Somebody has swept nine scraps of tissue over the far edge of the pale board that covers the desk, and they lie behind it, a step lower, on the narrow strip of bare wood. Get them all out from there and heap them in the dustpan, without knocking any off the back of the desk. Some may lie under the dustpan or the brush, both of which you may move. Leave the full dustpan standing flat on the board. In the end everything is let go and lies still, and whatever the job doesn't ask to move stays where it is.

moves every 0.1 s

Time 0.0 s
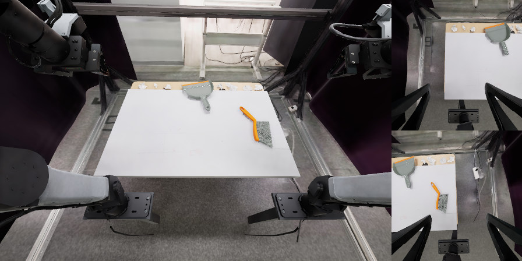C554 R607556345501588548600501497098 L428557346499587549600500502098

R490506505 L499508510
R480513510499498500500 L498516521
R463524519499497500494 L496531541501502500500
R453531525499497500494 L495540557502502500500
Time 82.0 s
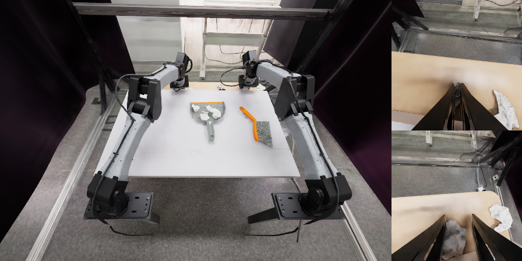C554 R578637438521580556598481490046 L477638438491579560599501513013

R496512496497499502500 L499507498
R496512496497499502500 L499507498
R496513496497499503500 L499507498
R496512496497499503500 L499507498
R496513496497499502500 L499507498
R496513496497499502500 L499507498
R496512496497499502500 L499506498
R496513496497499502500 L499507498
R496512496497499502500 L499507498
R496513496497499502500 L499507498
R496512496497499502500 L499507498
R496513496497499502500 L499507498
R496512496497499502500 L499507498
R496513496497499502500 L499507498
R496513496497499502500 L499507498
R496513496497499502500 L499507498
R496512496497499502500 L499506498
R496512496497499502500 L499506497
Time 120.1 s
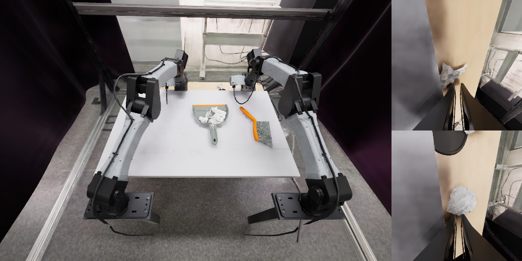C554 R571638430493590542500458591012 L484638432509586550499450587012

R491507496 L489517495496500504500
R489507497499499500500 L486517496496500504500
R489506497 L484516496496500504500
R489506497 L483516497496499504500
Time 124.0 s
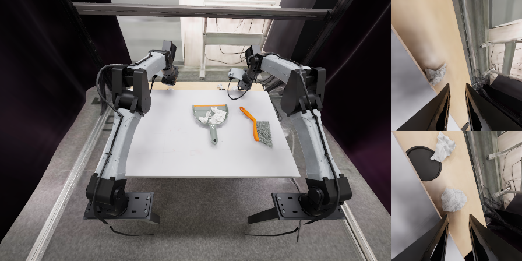C554 R566632430492588547537459583040 L469628434503585553532449580031

R492458496499538524517 L497477490499539523511
R491461496499538524511 L498474491500540523507
R490464496499538525517 L498472492500540523511
R491465500501538525511 L498470493501541523508
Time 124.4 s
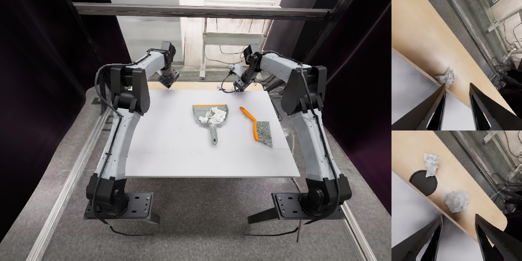C554 R563631427491589544571475565061 L467629430502588548569464563045

R494466504503539524516 L497471494501541523512
R494467508504539523511 L497473493501540523508
R494469511506534520511 L496476494501540523511
R494471513508528517506 L495477494502539523507
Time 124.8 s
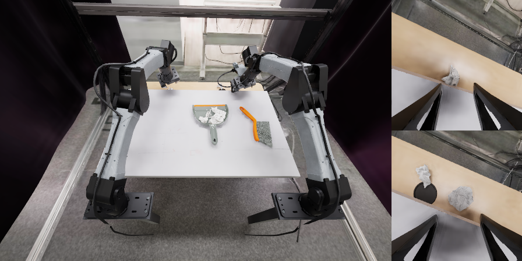C554 R562632424490590542593493537077 L467628428501589545593483532058

R497470514509519512500 L495483494501534520508
R499468515510512507500 L495488495501528518505
R499467516510506504500 L497486500503519511500
R500466516511504502500 L498485501503511507500
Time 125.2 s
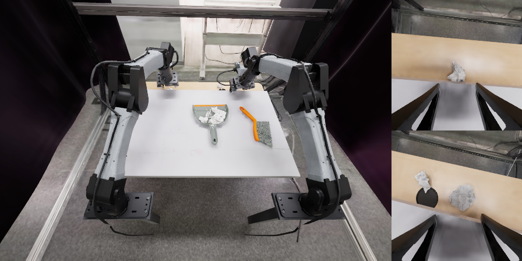C554 R560633424489590543597500525079 L465630425498591542600499507064

R501466516511502501500 L500479504505506503500
R503466517511502501500 L501476506506503501500
R504466516510502500500 L502476506506502500500
R504466516510501500500 L502477505506502499500
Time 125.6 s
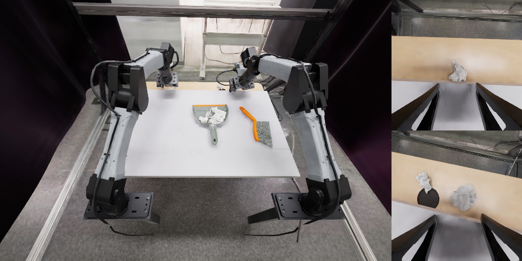C554 R560633424488589543597501525079 L465630425497591542600501504064

R504466516510501500500 L502477505505501499500
R504466516510501500500 L502477505505501499500
R504466516511501500500 L502477506506501499500
R504466516511501500500 L502477506506501499500
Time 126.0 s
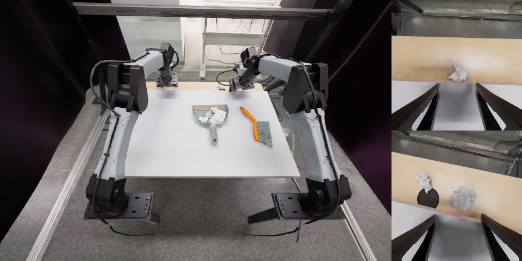C554 R560633424488589543597501525079 L465630425497591542600501504064

R504466516510501500500 L502477505506501499500
R504466516510501500500 L502477505505501499500
R504466516510501500500 L502477505505501499500
R504466516510501500500 L502477506505501499500
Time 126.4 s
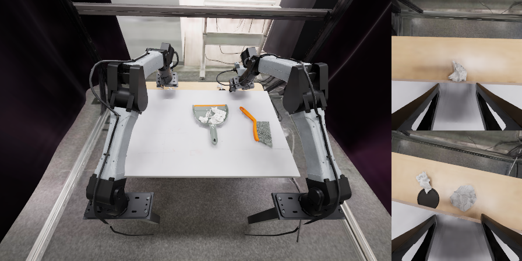C554 R560633424488589543597501525079 L465630425497591542600501504064

R504466516510501500500 L502477506505501499500
R504466516510501500500 L502477506505501499500
R504467515510501500500 L502477506505501499500
R504469514509501500500 L502476506505501499500
R503473512508501500500 L502478505505500499500
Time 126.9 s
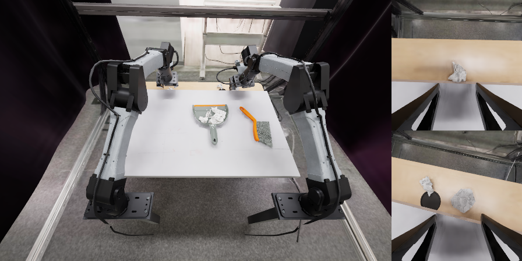C554 R560630425488588546597501525079 L465629426498590543600501503064

R503477510507501500500 L502481504504500499500
R503480509506501500500 L501486502503500499500
R504480509506501500500 L501490502
R504480509506501500500 L501491502
R504480509506501500500 L501491502
R503480509506501500500 L501491502
R504487514506496500494 L500499506502500500500
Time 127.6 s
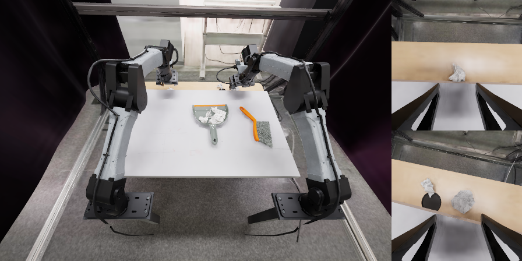C554 R560629426488588547597500525078 L465627426498590545600501503064

R505495519506490500494 L500507510502500502500
R503507522505488500500 L499516513
R504529518501488500500 L498533512499500503500
R502551508496491499500 L498549507495500503500
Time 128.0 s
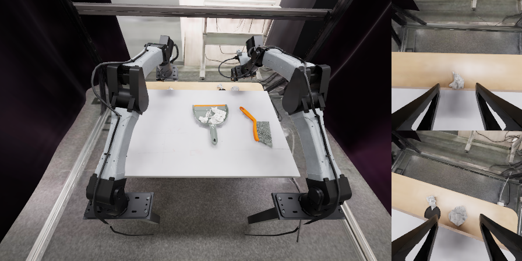C554 R560622435483581556594497533074 L465624431497586550600501503064

R498559501492494499500 L497552504494500503500
R496549499493496499500 L497544501494500502500
R497535502497497500500 L497534500496500501500
R499529499498498500500 L497528501
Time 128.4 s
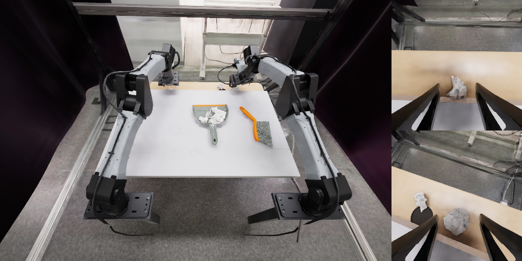C554 R560632436482583553593498535074 L465633433496588548600503503064

R499529499 L497529500
R500534495496499500500 L498534497496500501500
R501535493494499500500 L498539493494500501500
R502542489491499499500 L498542489492500501500
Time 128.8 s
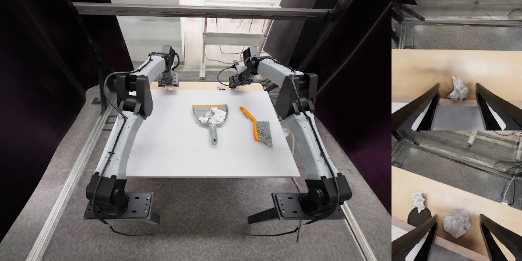C554 R560634436482583552593498536074 L465635433496588547600503503064

R503547485489499499500 L498548486490500502500
R504552481487499498500 L498554482488500502500
R505552478487499498500 L497556479486500502500
R504549479487499498500 L498547479487500501500
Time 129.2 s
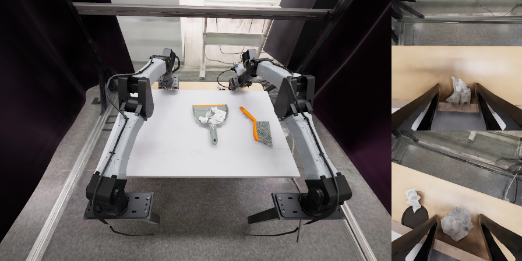C554 R560637436482584551593498536074 L464638433495589546600504503064

R504549479487499498500 L498547479487500502500
R504549479487499498500 L498547479487500501500
R505548479487499498500 L498547479487500501500
R505548479487499498500 L498547479488500501500
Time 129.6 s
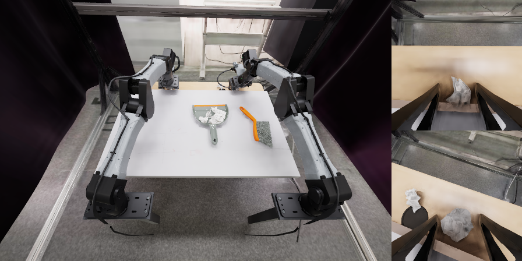C554 R560638436482584551593498536074 L464638433495589545600504503064

R504548479487499498500 L498547479488500501500
R504548479487499498500 L498548479488500501500
R504548478487499498500 L498548479488500501500
R505548478487499498500 L498547479488500501500
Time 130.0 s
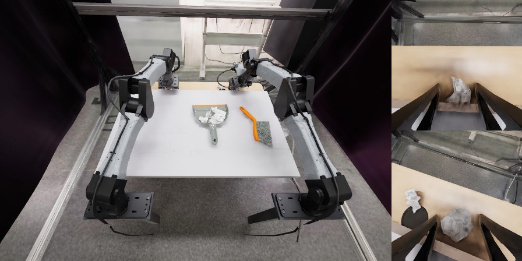C554 R560638436482584550593498536074 L464638433495589545600504503064

R505548478487499498500 L498547479488500501500
R505548478487499498500 L498547479488500501500
R504548478487499498500 L498548479488500501500
R504548478487499498500 L498548479488500501500
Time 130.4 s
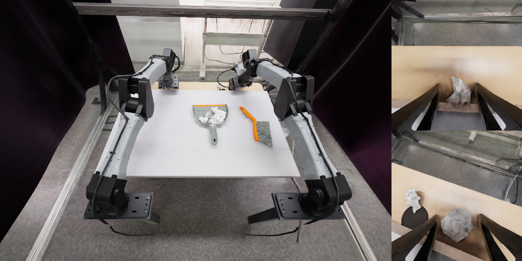C554 R560638436482584550593499536074 L464638433495589545600504503064

R504547478488499498500 L498547479488500501500
R505547479488499497500 L498548479487500501500
R505546478487499497500 L498548479487500501500
R505544476486499496500 L498547479487500501500
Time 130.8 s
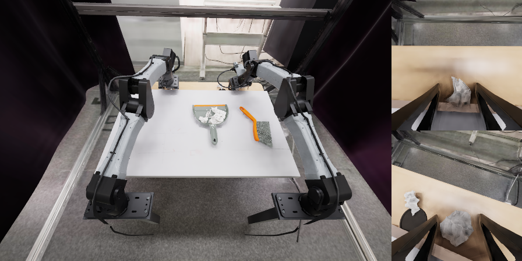C554 R560638437481583552593500536074 L464638433495589545600504503064

R505545476486499496500 L498548479488500501500
R505545476486499496500 L498547479488500501500
R505545476487499496500 L498548479488500501500
R505545476487499496500 L498548479488500501500
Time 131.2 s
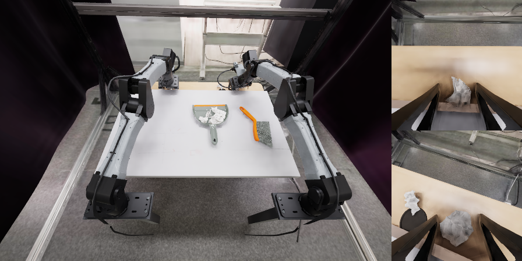C554 R560638437481583552593500536074 L464638433495589545600504503064

R505545476487499496500 L498548479488500501500
R505544476486499496493 L498548478488496500495
R505545476486499496493 L498548477488493498495
R505544476486499496490 L498547477488491498492
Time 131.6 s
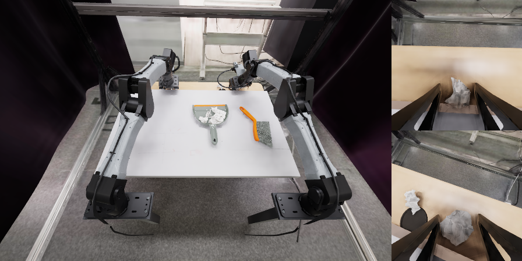C554 R560638436480584551593500536066 L465639433496588546600502505060

R505544477487500496493 L497547475487491498494
R506544477487500496491 L497547474487493498491
R505545477487500496494 L499547473486495498493
R505545477487500497500 L499546472485497499500
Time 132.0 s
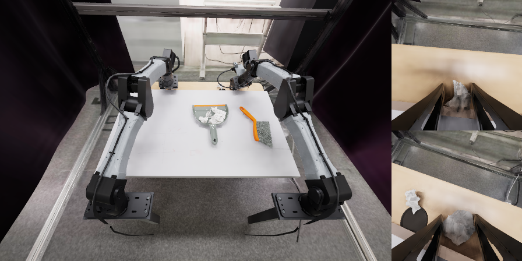C554 R560638436480584551593500537057 L464639434494587548599501510050

R505544477487500497500 L499546471485497499500
R505545477487500497500 L499546471485498499500
R506545477487500496500 L500546471484498499500
R506545477487500496494 L500546471484498500494
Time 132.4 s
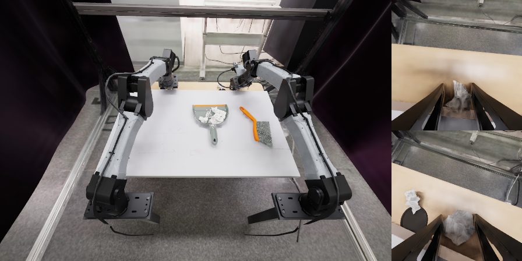C554 R560638436480584551593500537056 L464639434494587549599501511048

R505545477487500496494 L499546471484498500494
R505545477487500496500 L500546471484498500500
R505544477487500496500 L501546471485499499500
R505545477487500497500 L502546471485499499500
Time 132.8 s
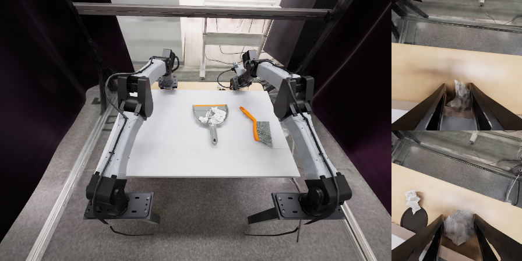C554 R560638436480584551593500537054 L463639434494587549599501511044

R505545477487500497500 L502546471484499499500
R505545477487500497492 L502546471484499499490
R506545477487500496492 L501546471484499499490
R506545477487500496493 L502546471484499499494
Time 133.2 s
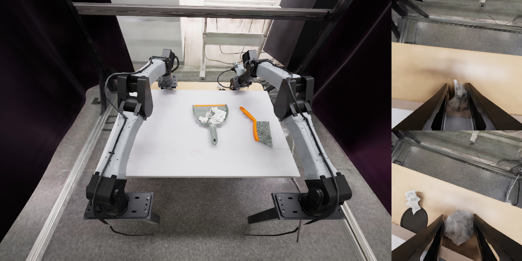C554 R560638436480584551593500537052 L463639434493587548599501512036

R506545477487500496504 L503546472485499499500
R505545477487500496500 L503546472485500499500
R506544477487500496500 L503546472485500499500
R505544477487500497500 L503546472485500499500
R505545477487500497500 L503546472485500499500
R505545477487500497500 L503546472485500499500
R506545477487500496500 L502545472485499499500
R506545477487500496500 L502545472485499499500
R506545476487500496500 L501545472485499499500
R505545477487500496500 L501545472485500499500
R505545477487500496500 L501545472485500500500
R505544477487500496500 L501545472484500500500
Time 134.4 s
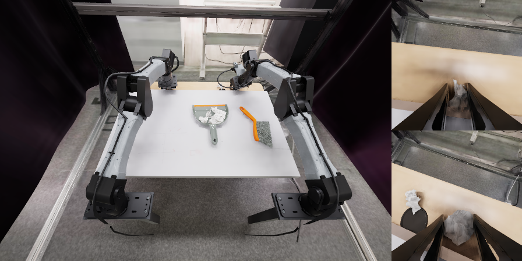C554 R560638436480584551593500537052 L463639434493587549599501512035

R505544477487500497500 L501545472484500500500
R505538480489500497490 L501545472484500500494
R504531482491500498490 L501545472485500500494
R504524486493500498490 L501545472485500500490
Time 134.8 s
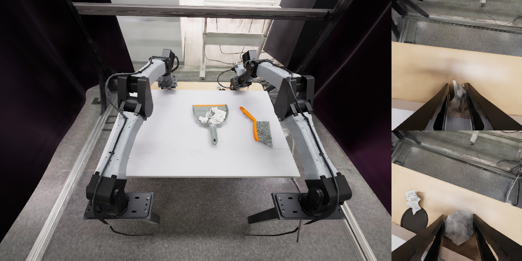C554 R560638436480583552593500537050 L463639434493587548599501513033

R503516490495500499490 L501545472485500500491
R502511493497500499490 L501545472485500500487
R502507495498501499490 L501546471484500500489
R502507495 L501548471484501500488
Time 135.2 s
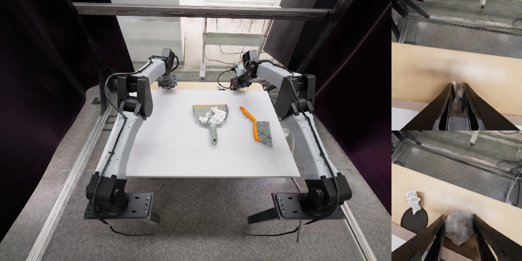C554 R560638436480583552593500537050 L463638435493587549599500514025

R502507495497501499490 L501548471484501501489
R502507495497500499490 L501549470484501501491
R502507495 L501550470483501501493
R502507495497500499490 L502551470483502501495
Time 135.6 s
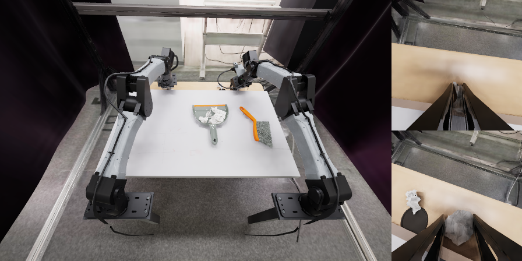C554 R560638436480583552593500537050 L462637435493587549599500514019

R502507495497501499490 L502551470483502501495
R502507495497501499490 L502551470483502501500
R503507495497501499490 L502551470483502500490
R502507495497500499490 L503551470484501500490
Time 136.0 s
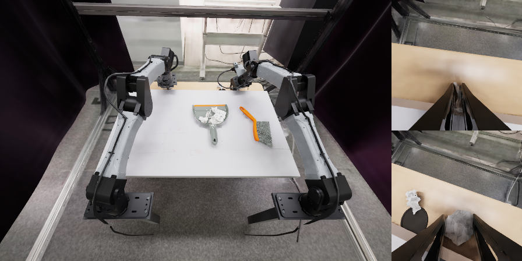C554 R560638436480583552593500537050 L462637435493587549599500515015

R502507495497500499490 L503551470483501500494
R502507495497500499490 L504552469483502501500
R502507495497501499490 L505551469483502501500
R502507495497501499490 L504552469483502501500
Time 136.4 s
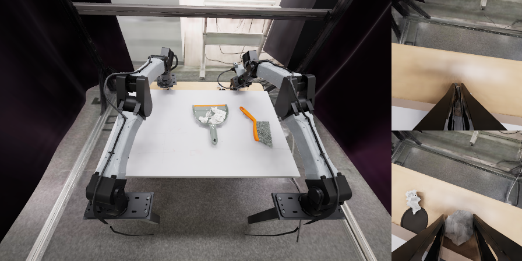C554 R560638436480583552593500537050 L462637435493587549599500515012

R502507495497501499490 L504552469483502501500
R502507495497500499490 L505551469483502501500
R502507495497500499490 L504552469483502501500
R502507495 L504552469483502501500
R502507495 L504552469483502501500
R502507495497501499490 L505551469483502501500
R502507495497501499490 L505552469483502501500
R502507495 L504551469483502501500
R502507495 L504552469483502501500
R502507495 L504551469483502501500
R502507495 L505551469483502501500
R502506495 L505552469483502501500
R501506495 L504551469483502501500
R501506495 L504552469483502501500
R501506496 L505552469483502501500
R501506495 L505551469483502501500
R501506495 L504551469483502501500
R501506496 L504551469483502501500
R501506495 L504551469483502501500
R501506495 L504552469483502501500
R501506495 L504551469483502501500
R501506495 L504551469483502501500
R501506495 L504551469483502501500
R501506495 L504550469483502501500
R501506495 L504551469483502501500
R501506495 L501541478488501501500
R501506496 L498531487493500501500
R501506496 L500524491495500501495
R501506496 L502518495497500500495
R501506496 L504512498499500500489
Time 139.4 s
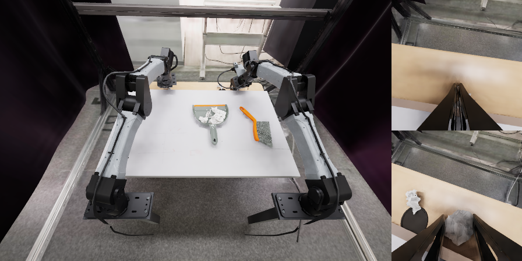C554 R560638436480583552593500537050 L461637435492586550599500515004

R501506496 L507508500501500499493
R501506496 L508503502502500499500
R501506496 L509498503503501499500
R501506496 L509498503503501499500
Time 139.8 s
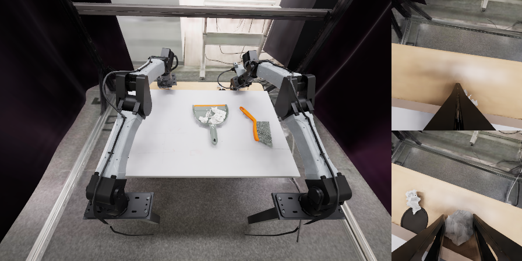C554 R560638436480583552593500537050 L461637435492586551599500516000

R501506496 L509498503503501498500
R501506496 L509499503
R501506496 L509498502
R501506496 L509499502
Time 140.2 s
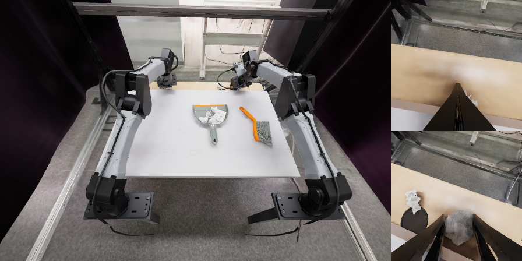C554 R560638436480583552593500537050 L462637436492585552599500516000

R501506496 L508499502
R501506496 L508498502
R501505496 L508499501
R501505496 L508499502
R501505496 L508499501
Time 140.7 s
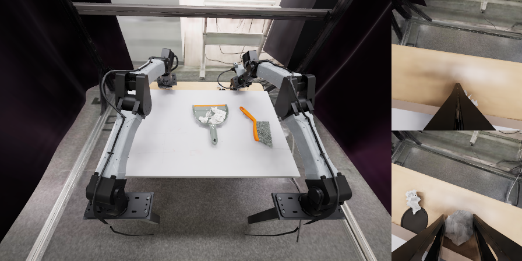C554 R560638436480583552593500537050 L462637436492585552599500516000

R501505496 L508498501
R501505496 L508498501
R501505496 L508499501
R501505496 L508499501
R501505496 L508499501
R501505496 L508499501
R501505496 L508499501
R501506496 L508499501
R501506496 L508499501
R501505496 L507499501
R501505496 L507499501
R501505496 L507499500
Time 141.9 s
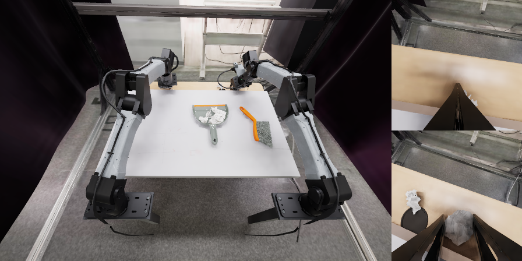C554 R560638436480583552593500537050 L462637436492585552599499516000

R501505496 L506499500
R501505496 L506499500
R501505496 L506498500
R501505496 L506499500
R501505496 L505499500
R501494496500500500505 L504503501500500500514
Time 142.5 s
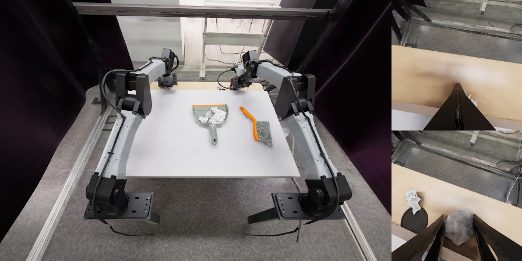C554 R560638436480583552593500537050 L462637436492585553599499516001

R501483496501500500500 L503507502500500500506
R501460496504500501500 L503506505501500500500
R500437500508500501500 L501506507503500500500
R490422493510499502500 L501506509504499500500
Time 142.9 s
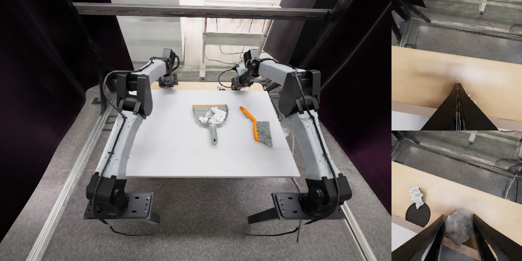C554 R561635434481583552594499535050 L463637437493584553599499515003

R479411485511498502500 L501506511505499499500
R461423467508496502500 L501506512506499499500
R444439458507495503500 L501506513507500499500
R437456459508496503500 L500506513506500500500
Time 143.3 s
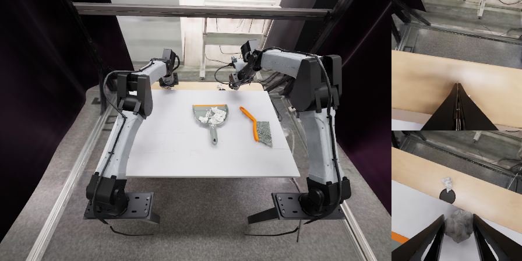C554 R550622418480586547591499540051 L464637439493582557599497515003

R440467463509498503500 L500506511505500500500
R444467467510499504500 L499506508
R446463470512500505500 L499506507
R445457472513501506500 L499484508506500500500
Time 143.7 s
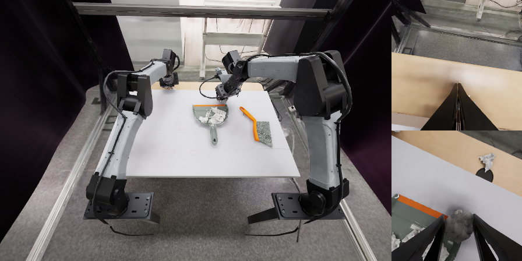C554 R533625397481590540589499546051 L464637440494581559599497515003

R442455472513501506500 L499463510509500499500
R444461475512501507500 L500454502507504500518
R448468476510501507500 L501446496505509501518
R460479484510503507500 L502448495504512501524
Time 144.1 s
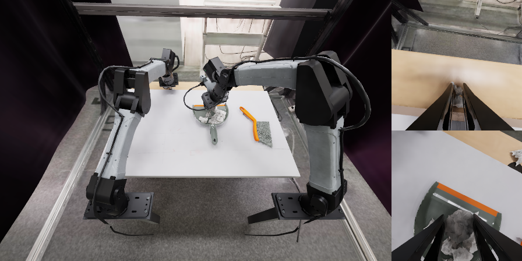C554 R517624382481590539587497550051 L465635436497583556599497511023

R468486492510504508500 L502450498504512502514
R475489501511504508500 L501455501504511502517
R476489508512504510500 L500461501504510502510
R479482515513503510519 L499464501504509502513
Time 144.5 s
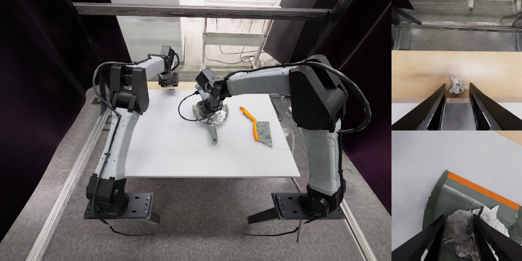C554 R513629376483590540588496548053 L467633432502586551600498500044

R481480515511502510519 L499461502505508501509
R482478513510501509512 L498459504506508501512
R484476515509501508500 L498458505506507501508
R486466514509501508500 L497459506507506501510
